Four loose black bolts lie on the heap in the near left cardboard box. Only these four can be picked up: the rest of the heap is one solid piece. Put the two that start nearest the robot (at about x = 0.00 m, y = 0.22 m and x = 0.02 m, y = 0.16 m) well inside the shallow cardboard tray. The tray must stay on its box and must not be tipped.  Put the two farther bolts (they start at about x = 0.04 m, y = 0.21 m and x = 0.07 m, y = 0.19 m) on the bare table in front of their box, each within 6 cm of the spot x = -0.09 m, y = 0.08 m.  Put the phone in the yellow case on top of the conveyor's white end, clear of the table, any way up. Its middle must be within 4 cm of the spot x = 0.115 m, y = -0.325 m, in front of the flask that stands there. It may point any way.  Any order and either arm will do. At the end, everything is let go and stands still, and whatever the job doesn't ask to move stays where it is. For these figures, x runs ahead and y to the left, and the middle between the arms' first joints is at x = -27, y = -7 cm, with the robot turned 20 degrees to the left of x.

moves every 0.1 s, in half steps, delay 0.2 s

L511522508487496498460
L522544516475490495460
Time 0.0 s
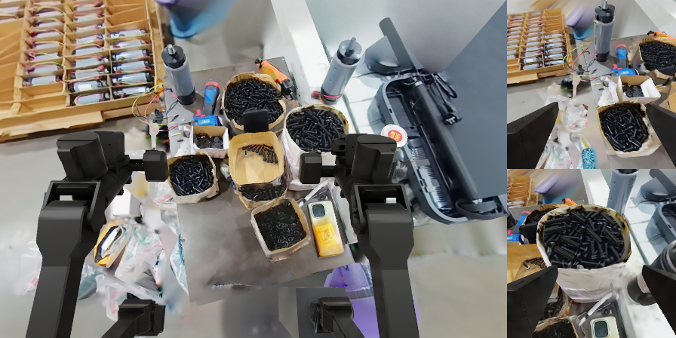C567 R550645320499563577600500501085 L437644321499563578600502499087

L538574525456484489460
L544594531445478486469
L551604537438476485491
L551608537436476486500
L551604537439476487500
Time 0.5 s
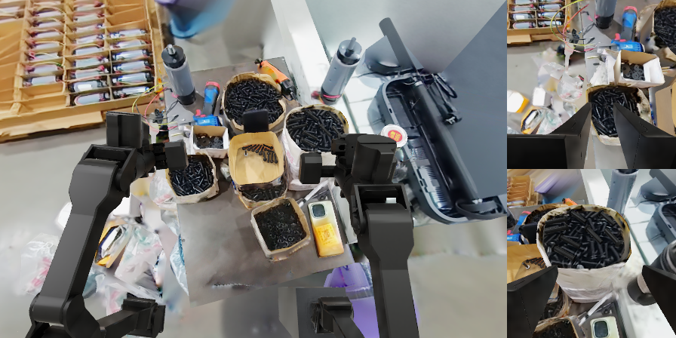C567 R550645320499563577600500501085 L446663327496588548599496514015

L552602534439476487500
L541594526450482490500
L527584517462488493500
L513564507476496497500
L505548504487498500500
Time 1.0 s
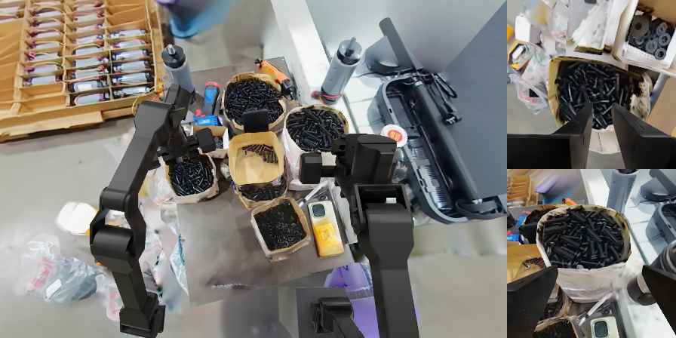C567 R550645320499563577600500501085 L457688334499600503595500532019

L501522502
L500506500
hold
hold
L503520492500496500500
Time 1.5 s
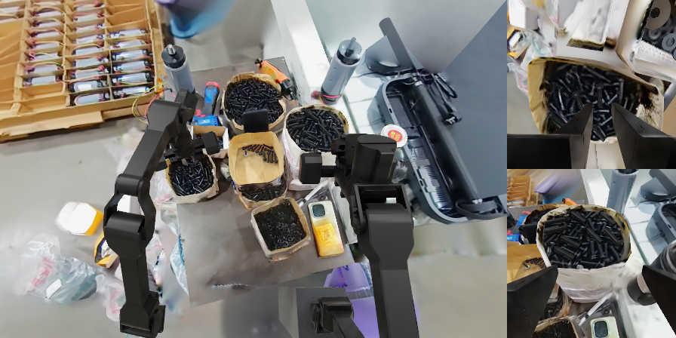C567 R550645320499563577600500501085 L458694334499600496594502533019

L505540484500492500500
L504546487
L502540495
L500530500
L500524500
L500512500500500500482
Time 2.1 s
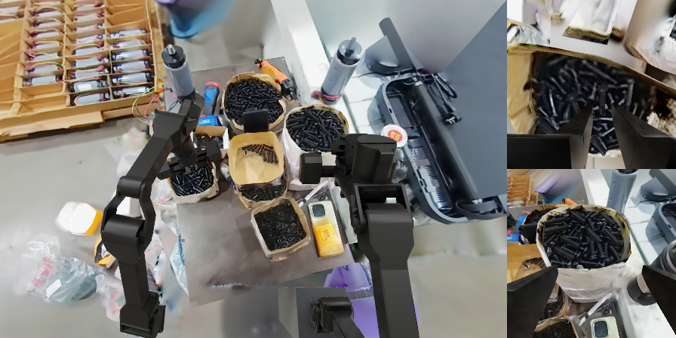C567 R550645320499563577600500501085 L458704331499600496593502537019

L499506498500500500482
L497504499498500501495
L498504496
L499504498
L499506498
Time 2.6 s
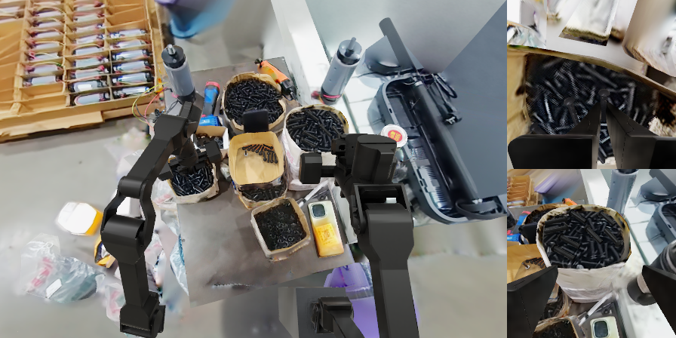C567 R550645320499563577600500501085 L458704332500600497593501537004

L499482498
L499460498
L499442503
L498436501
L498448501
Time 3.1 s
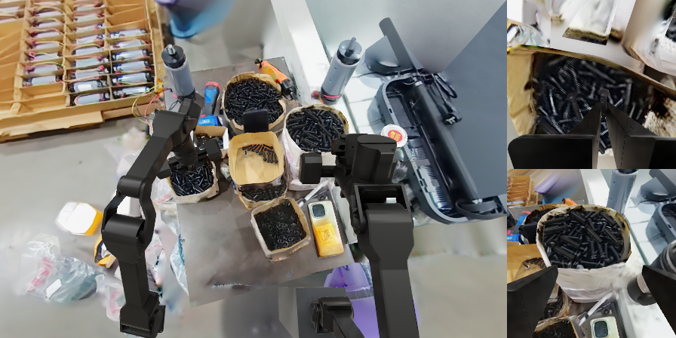C567 R550645320499563577600500501085 L458698331499600496593502536000

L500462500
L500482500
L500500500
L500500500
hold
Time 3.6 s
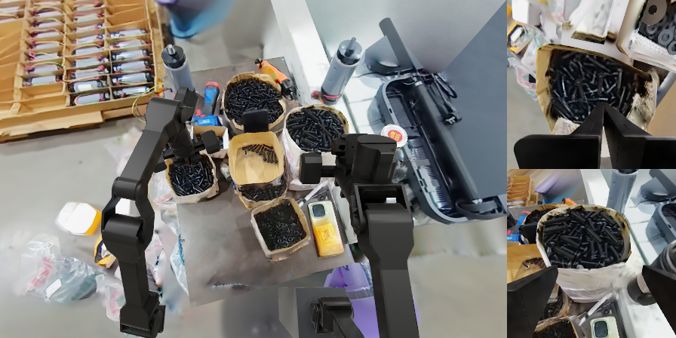C567 R550645320499563577600500501085 L458690331499600496593502537000

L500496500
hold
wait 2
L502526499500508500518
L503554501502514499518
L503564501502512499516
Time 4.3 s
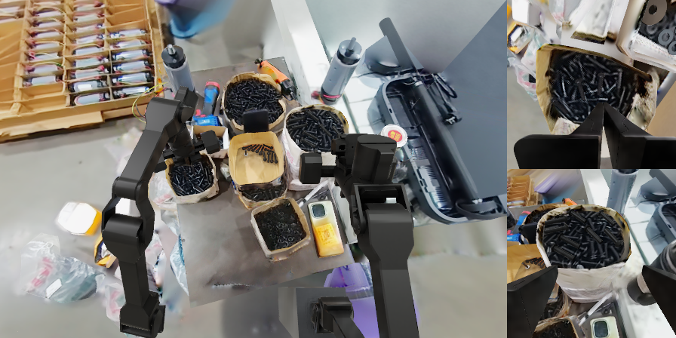C567 R550645320499563577600500501085 L458691331499600496593502536002

L503556501500506500500
L501540502
L500530500
L500514500
L502504499
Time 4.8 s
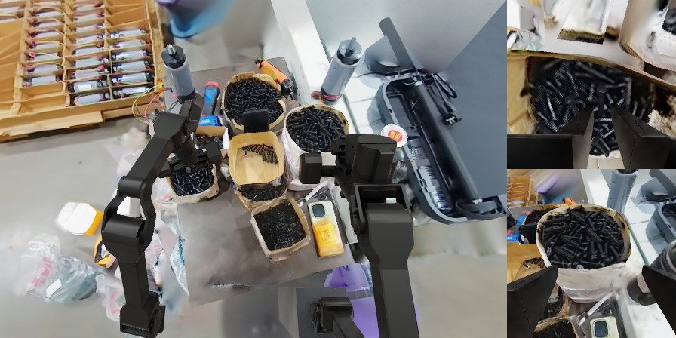C567 R550645320499563577600500501085 L459704331499600497595502530017

hold
hold
L500504500
L500504500
L500504500
L500500500
L500500500
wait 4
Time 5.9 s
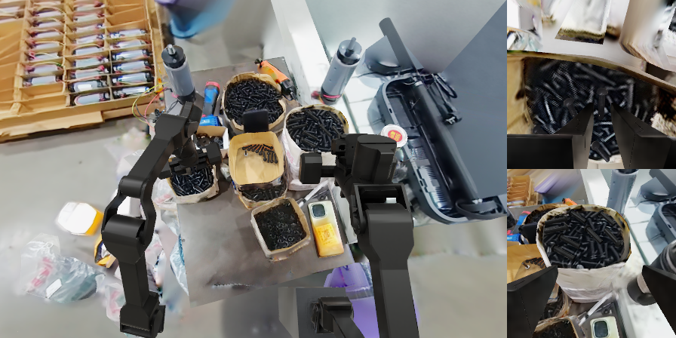C567 R550645320499563577600500501085 L459704331499600497595502530017

L500500500500500500483
L500500500500500500483
L500500500500500500495
hold
hold
hold
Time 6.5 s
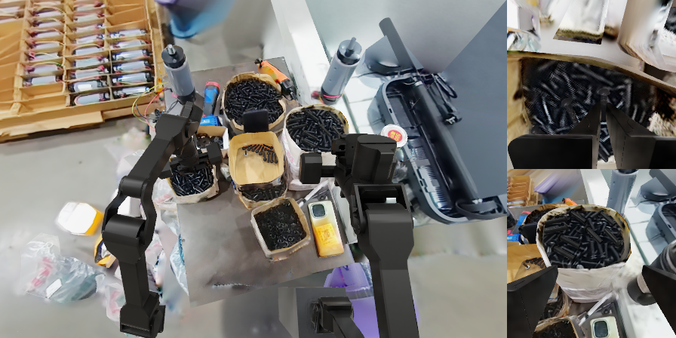C567 R550645320499563577600500501085 L459704331500600497596501529004

L498478501
L498456501
L501428502
L501412502
L501440502
L502478499
hold
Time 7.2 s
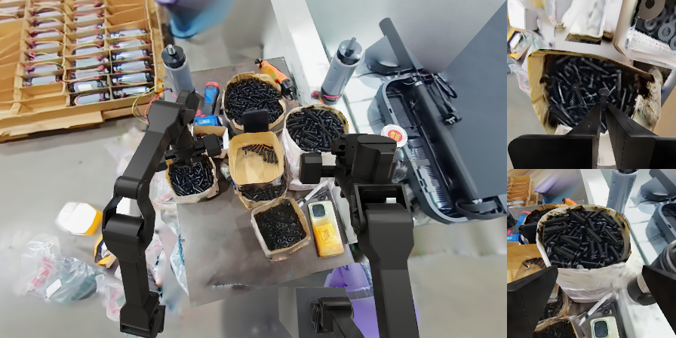C567 R550645320499563577600500501085 L459690332499600496595502530004

hold
hold
L501496502
hold
L510492472
L522490443
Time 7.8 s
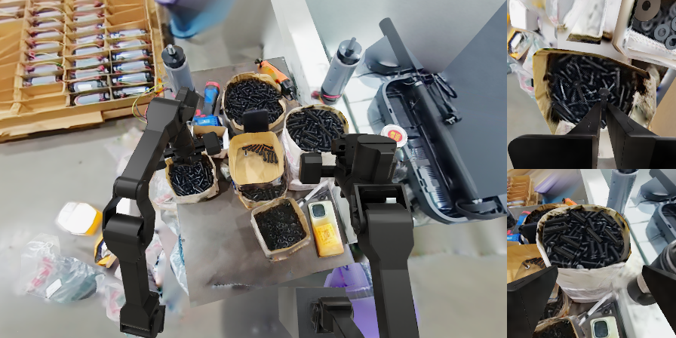C567 R550645320499563577600500501085 L459690332499600496595502530004

L537492406
L547492383
L549502370
L552508371
L547542383
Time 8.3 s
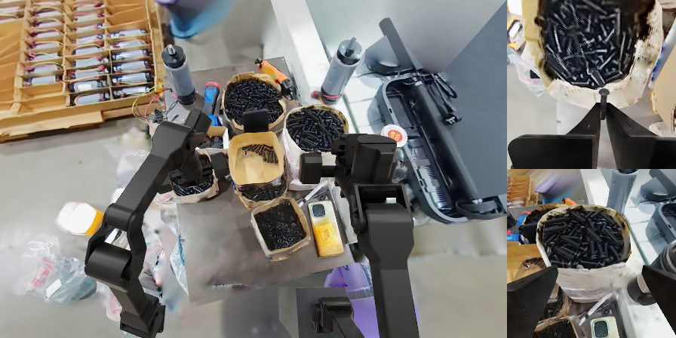C567 R550645320499563577600500501085 L468687308499600497596502529004

L540568395
L524590433
L514596466
L504578487
L504560491
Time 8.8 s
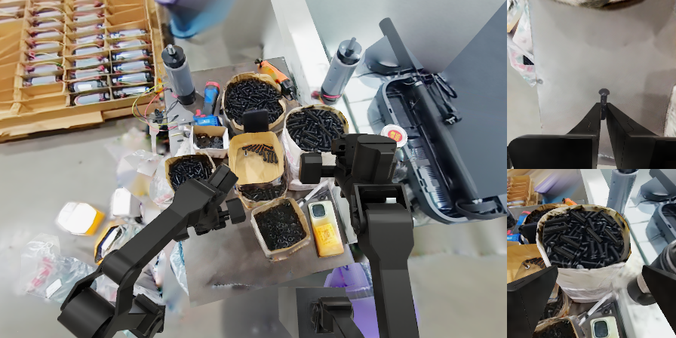C567 R550645320499563577600500501085 L475703287498600498595502530004

L504540498
L502534499
L503516501502500499515
L499506498500500500515
L499502498500500500514
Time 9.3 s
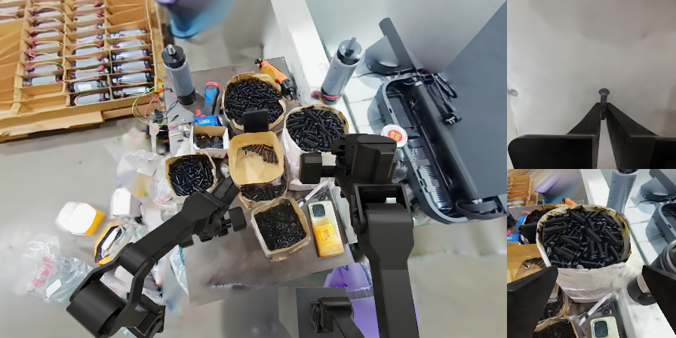C567 R550645320499563577600500501085 L476714286498600498595502530004

hold
hold
hold
hold
L499470503
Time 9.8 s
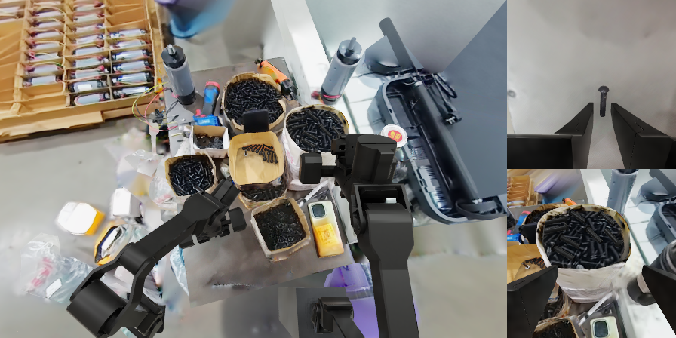C567 R550645320499563577600500501085 L475714285498600498595502530017

L499440503500498500500
L495402512502490499500
L489382517500484500500
L472388546502480499500
L456410571502478499500
L443450598502480499500
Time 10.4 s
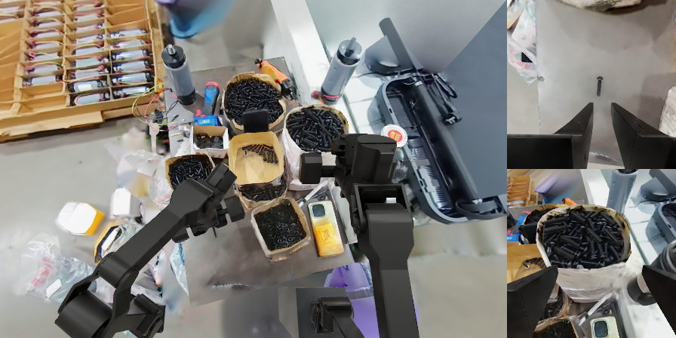C567 R550645320499563577600500501085 L473691290499600498592502539017

L438480609500482500500
L434496616500482500500
L435496613500482500500
L447514593500486500500
L459530576500488500500
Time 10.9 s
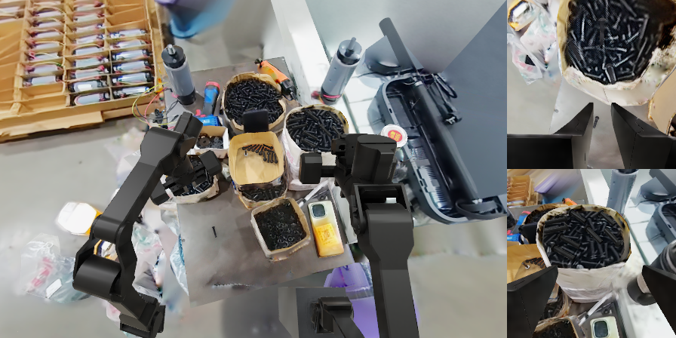C567 R550645320499563577600500501085 L458685318499600498584501554017

L478542541498494501500
L492540515
L498524501
L500510500
hold
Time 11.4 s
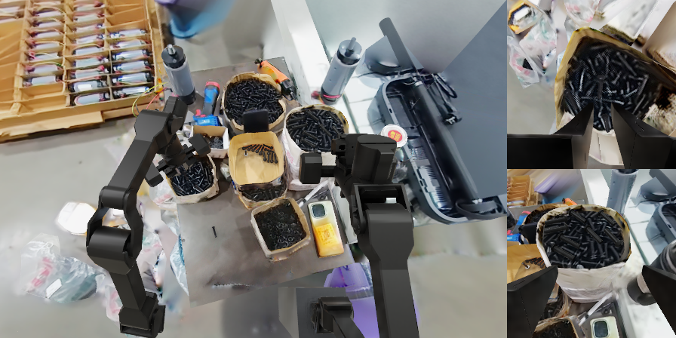C567 R550645320499563577600500501085 L453694327499600498581502558017

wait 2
L501520502497508499500
L501542502497516499500
L503546501500512500500
L501538502
L500528500
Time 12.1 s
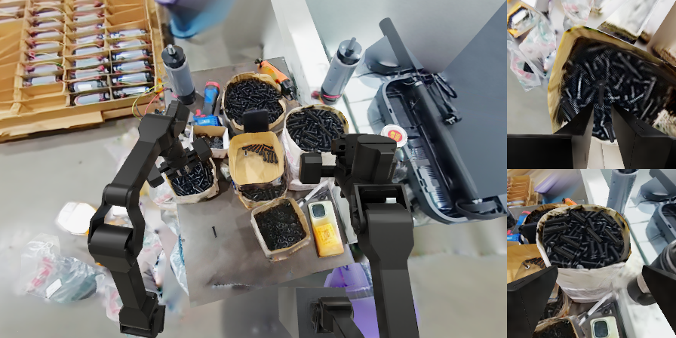C567 R550645320499563577600500501085 L453700327499600497586503551017

L502522499
L502512499500500500483
L500504500500500500483
L500502500498500501495
hold
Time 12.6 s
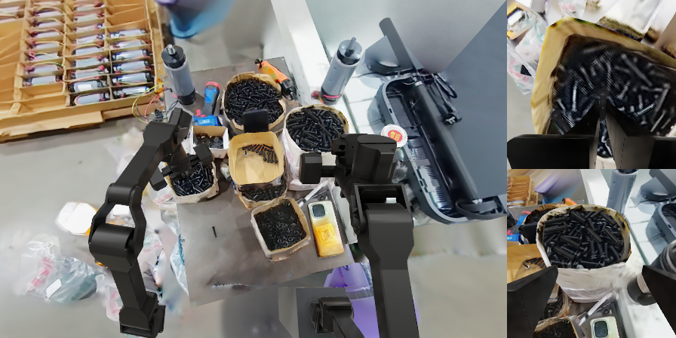C567 R550645320499563577600500501085 L453704327499600498585502552004

hold
hold
L500478500
L500456500
L501440502
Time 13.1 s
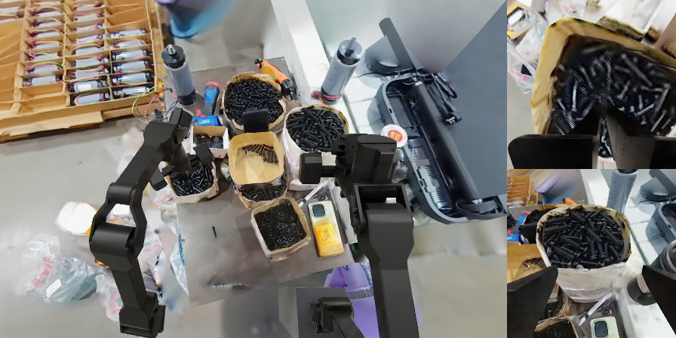C567 R550645320499563577600500501085 L453704327499600497585502552004

L500436500
L500446500
L500460500
L500480500
L500492500
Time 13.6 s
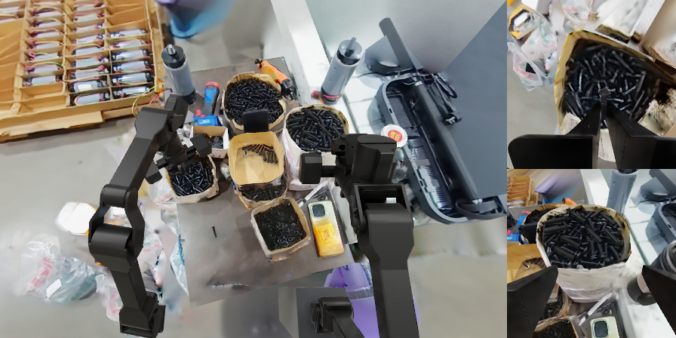C567 R550645320499563577600500501085 L453690327499600497585503552004

hold
hold
L510496472
L520490444
L535490407
L543492385
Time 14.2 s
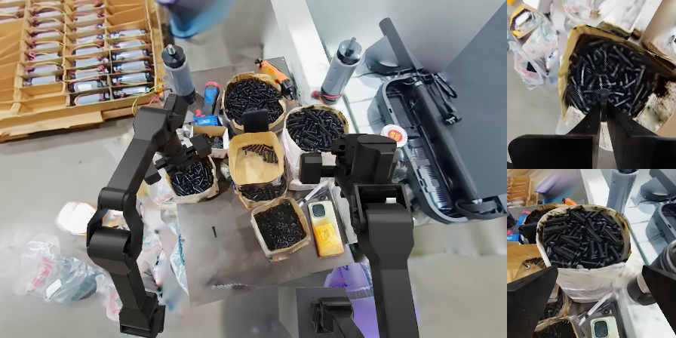C567 R550645320499563577600500501085 L455689322499600497585503552004

L548504371
L548510371
L542542386
L536570400
L522590439
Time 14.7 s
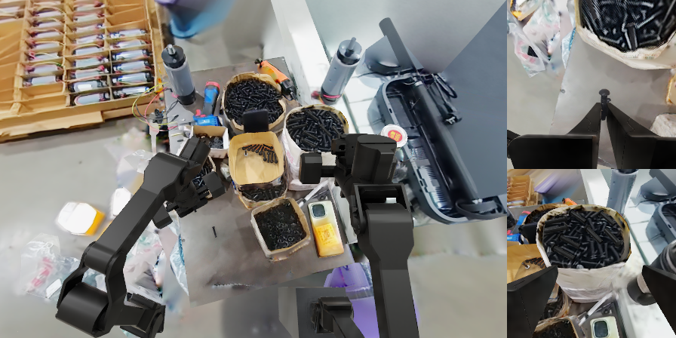C567 R550645320499563577600500501085 L466690292498600497585503552004

L513594468
L502574487
L502558490
L501540497
L502532499
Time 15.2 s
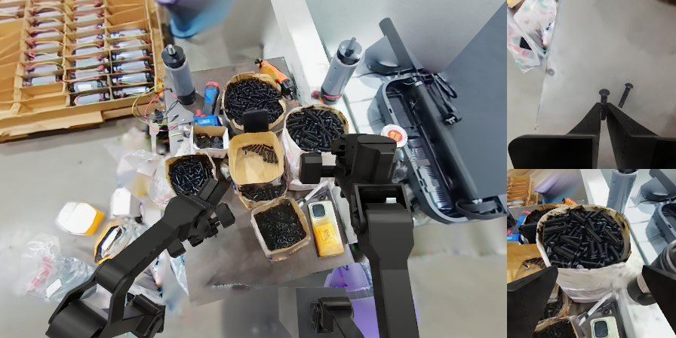C567 R550645320499563577600500501085 L469709283498600498585503552004

L503516501502500499516
L500506500500500500516
L500500500500500500514
hold
hold
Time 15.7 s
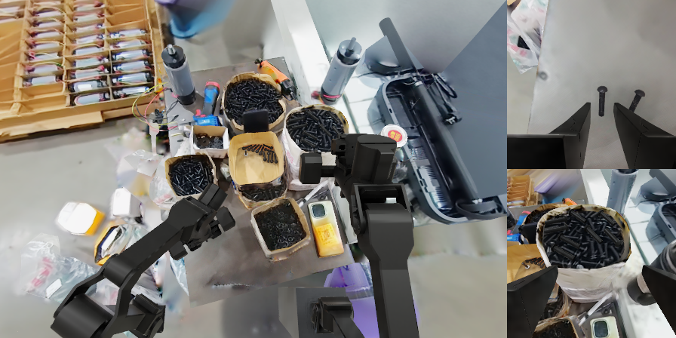C567 R550645320499563577600500501085 L469714282498600498585503552020

hold
L498474501
L498448501500498500500
L496410509500484500500
L491390514498472501500
L476390535499464503500
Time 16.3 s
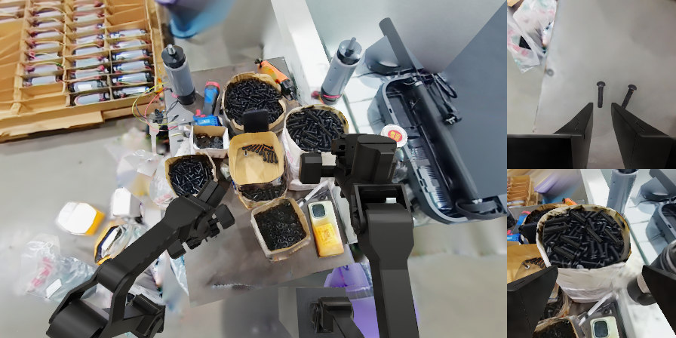C567 R550645320499563577600500501085 L468704283498600498584503555018

L465402554499460503500
L453440583499462503500
L446472599499466503500
L442492605499468503500
L444494604499468503500
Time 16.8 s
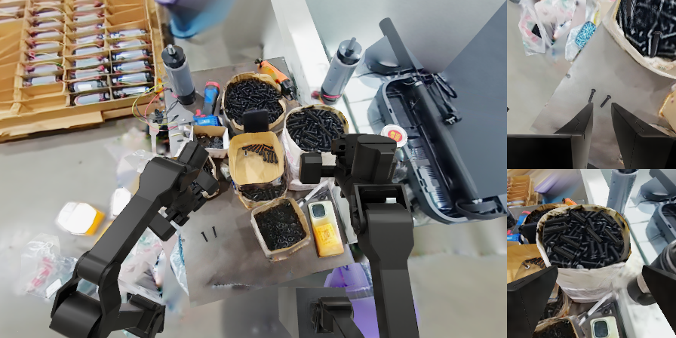C567 R550645320499563577600500501085 L459685300497600496561505579018

L454514585496474505500
L465534563493480504500
L483540532490490503500
L495536512491498500500
L501522502493500499500
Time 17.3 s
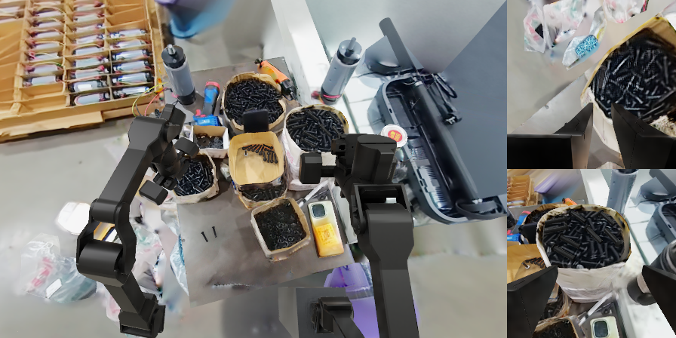C567 R550645320499563577600500501085 L449691318495599490544511589018

L502508499
hold
hold
hold
L500518496489512506500
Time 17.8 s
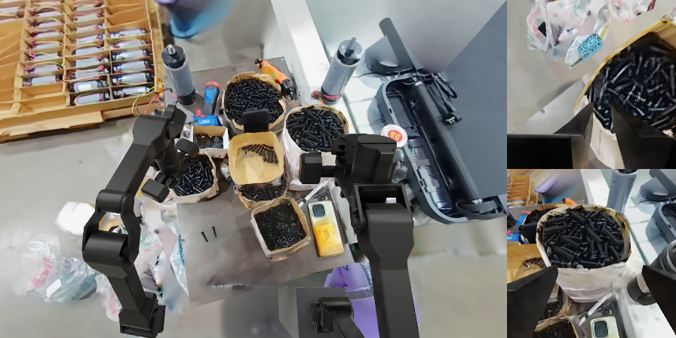C567 R550645320499563577600500501085 L449693319494599488544514589018

L502538490480524513500
L503542492485520510500
L500536496495506503500
L497528499
L500524500
L500514500500500500483
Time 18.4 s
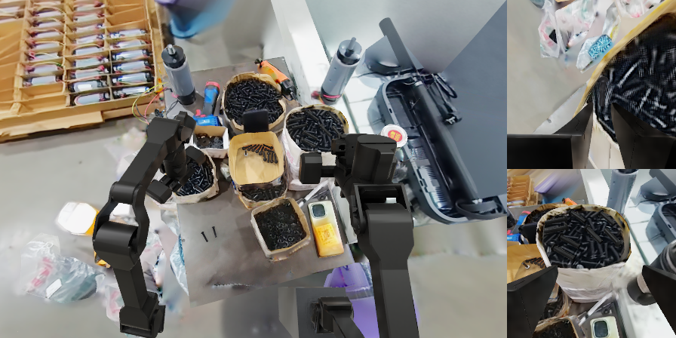C567 R550645320499563577600500501085 L449702317488597480553523582018

L500504500500500500483
hold
hold
hold
hold
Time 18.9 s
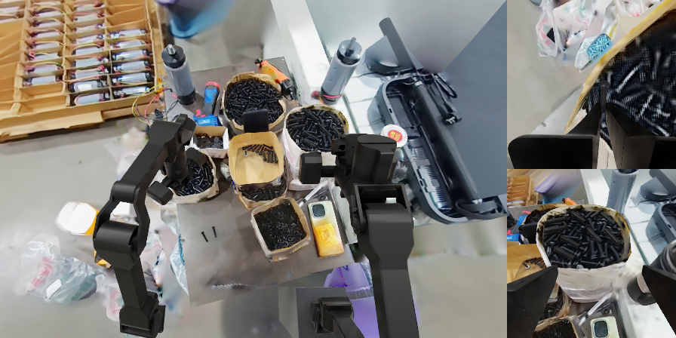C567 R550645320499563577600500501085 L449704317488597480553523582004

L500478500
L500456500
L501442502514500493497
L501438502527500483497
L501450502527500483497
L503464501520502487497
L502482499511500494497
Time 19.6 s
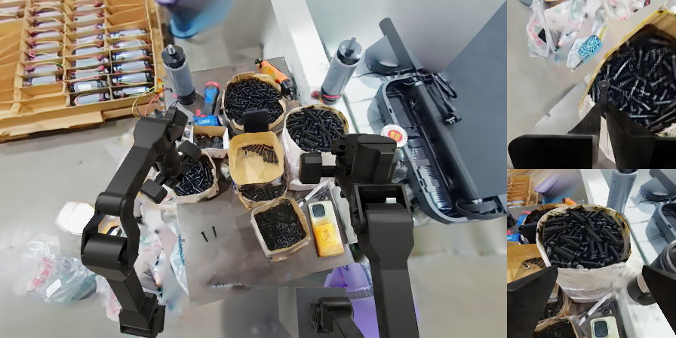C567 R550645320499563577600500501085 L449692318495599491553510584004

L500494500
hold
hold
hold
hold
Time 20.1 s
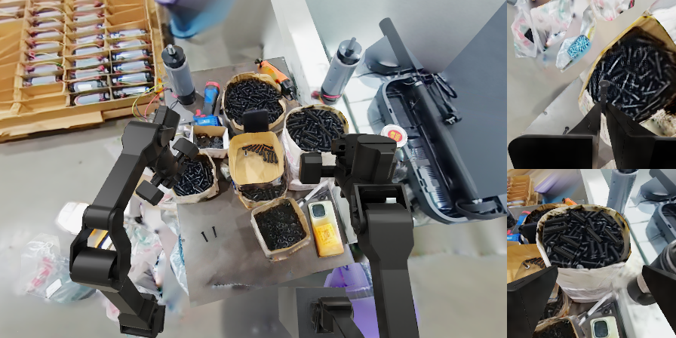C567 R550645320499563577600500501085 L450688317499600497554503584004

hold
L526486502502502499497
L548474506505502497497
L587456511511502494497
L608444511514502493497
L623444519518502491497
L623450524518502491497
L627466535519500488497
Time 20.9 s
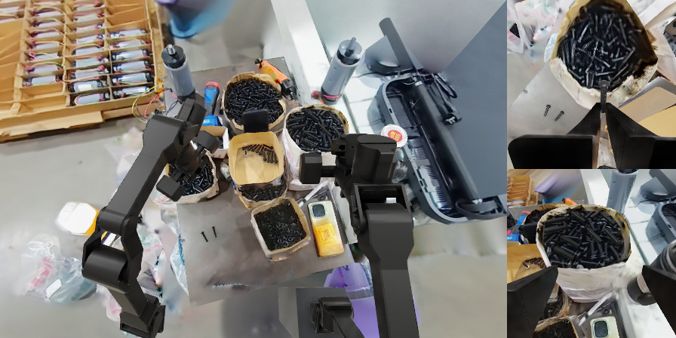C567 R550645320499563577600500501085 L471678320503600507556492583004

L628476541521500484497
L620510543515500485497
L610536542511500490497
L572566530499500498497
L540580515491500505498
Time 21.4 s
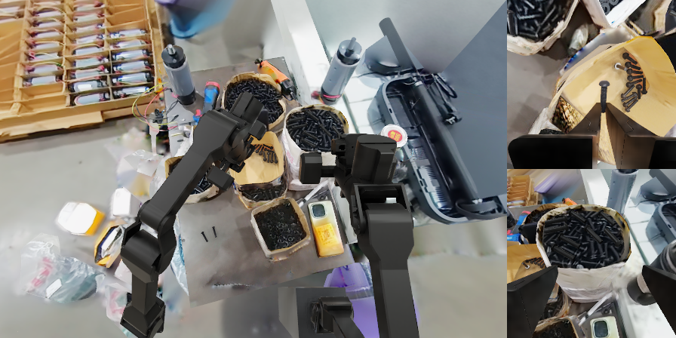C567 R550645320499563577600500501085 L502677330513597520554476580004

L515566508489498506497
L509548504491500505497
L504534503494500505497
L502530499496500505497
L500518500496500502516
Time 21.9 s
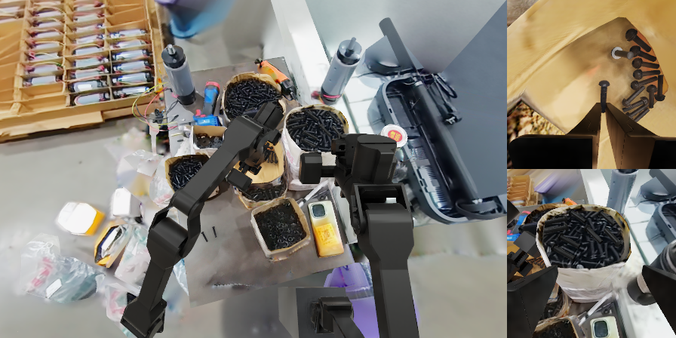C567 R550645320499563577600500501085 L507692331509599514555483582004

L500508500498500501516
L501500502500500500514
hold
hold
hold
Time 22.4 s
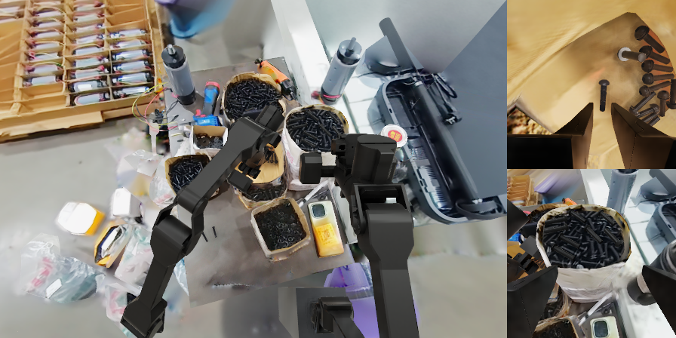C567 R550645320499563577600500501085 L507694331508599512555485582017

hold
L495476498504500498500
L491450496509500495500
L477412491517500489500
L466394486520500487500
L430424474504500500500
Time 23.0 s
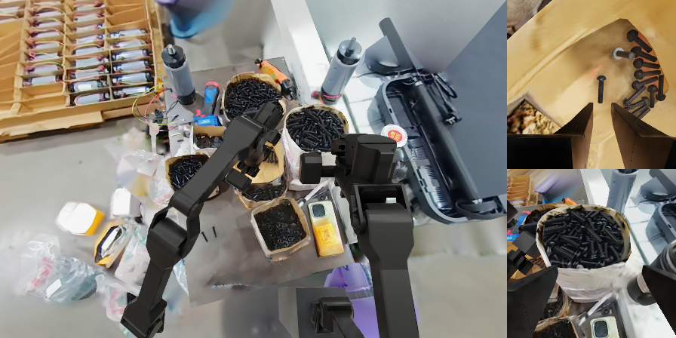C567 R550645320499563577600500501085 L505685330512598518554479581018

L398464461486500512500
L380504457476500519500
L377522456476502519500
L388540464479510516500
L393554468478518514500
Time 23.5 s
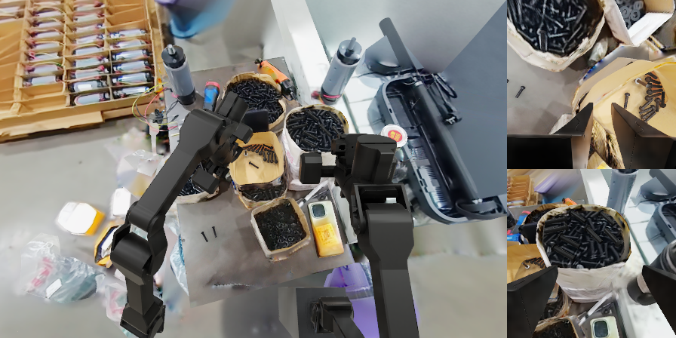C567 R550645320499563577600500501085 L485675324506599512555487582018

L421564478482516509500
L445566486488512506500
L474558493495506503500
L487544498
L497522499
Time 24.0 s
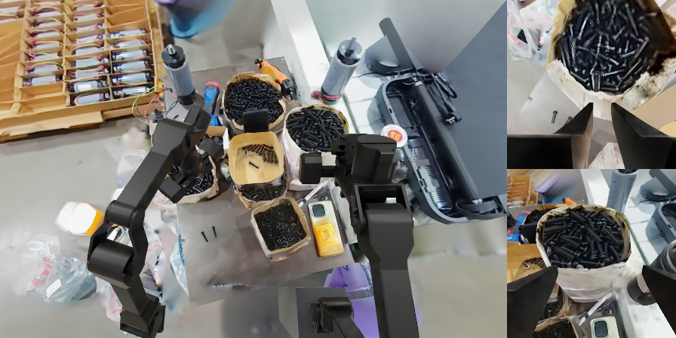C567 R550645320499563577600500501085 L464691317499600496565504576018

L499506498
hold
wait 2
L501520502500504500500
L502542504500508500500
L503546501
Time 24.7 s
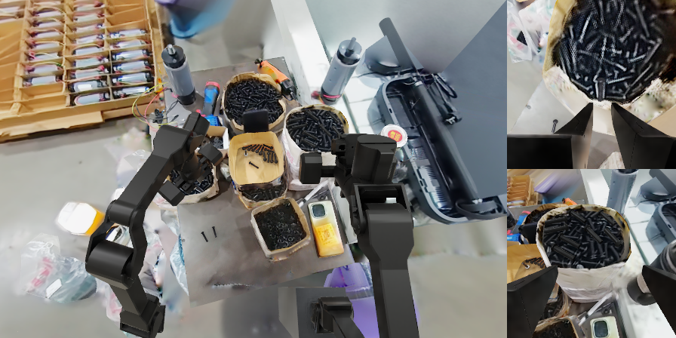C567 R550645320499564577600500501085 L464694317499600497565503576018

L502538499
L500528500
L500524500
L500514500500500500483
L500504500500500500483
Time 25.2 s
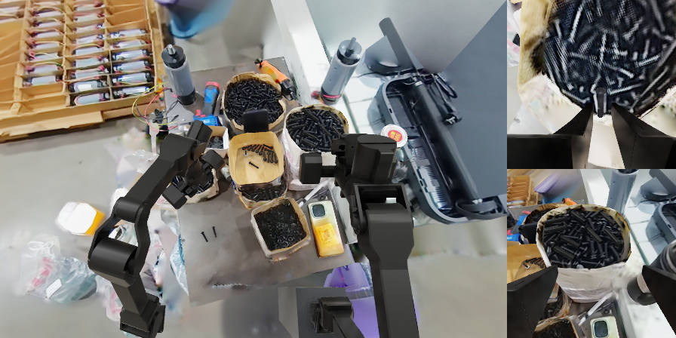C567 R550645320499564577600500501085 L464703317499600497568503573018

L500500500500500500495
hold
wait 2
L500478500
L500456500
L501440502
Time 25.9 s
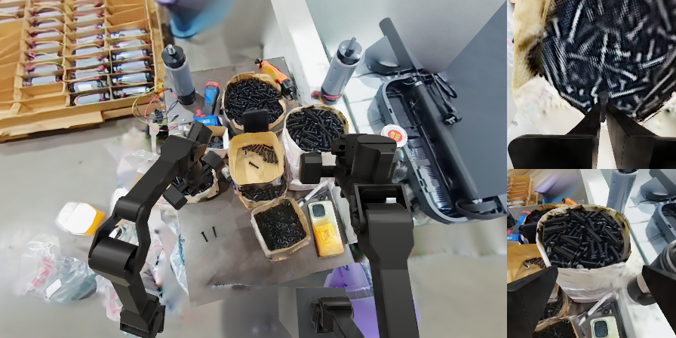C567 R550645320499564577600500501085 L464703318499600498568502573004

L500436500
L500448500
L500462500
L500482500
L501494502
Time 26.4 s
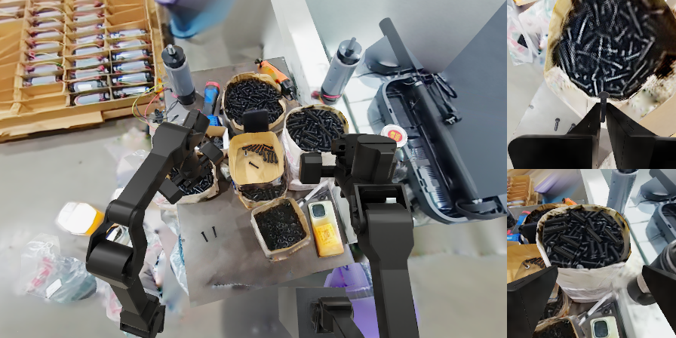C567 R550645320499564577600500501085 L464690317499600497568503573004

hold
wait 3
L518478504505494497497
L538458507509488495497
L569436516516478492497
L590424521521472489497
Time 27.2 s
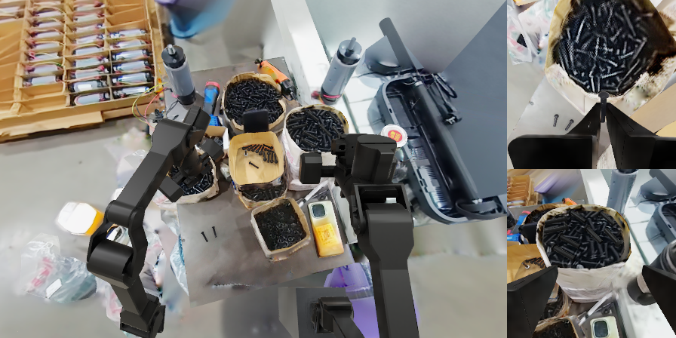C567 R550645320499564577600500501085 L467685319500600500565500576004

L609440527520482487497
L621462529517494484497
L614508528509502491497
L604542527
L565570520494500501497
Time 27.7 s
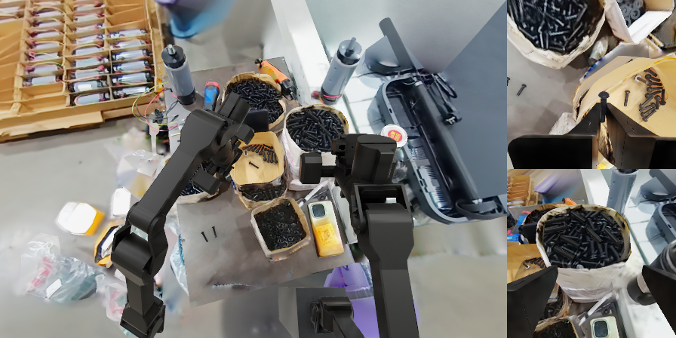C567 R550645320499564577600500501085 L494674325509598515555482582004

L533576512489500506497
L510564506488500506497
L508546503489500506497
L505530502493500504497
L500528500496500505497
